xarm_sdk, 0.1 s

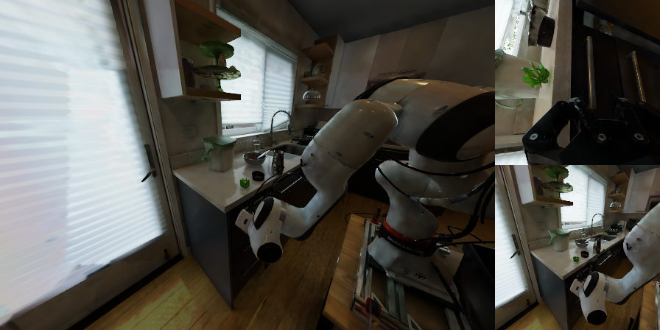R 538 207 -57, 72 -62 -32, -40 0 -91, 42. Camera 159 659 413, 63 -69 -36, -74 -68 1
arm.set_servo_cartesian([537.8, 207.2, -56.6, -109.2, -14.4, -125.9])
arm.set_gripper_position(401)

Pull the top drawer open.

arm.set_servo_cartesian([540.9, 206.8, -58.3, -109.1, -14.7, -126.1])
arm.set_gripper_position(402)
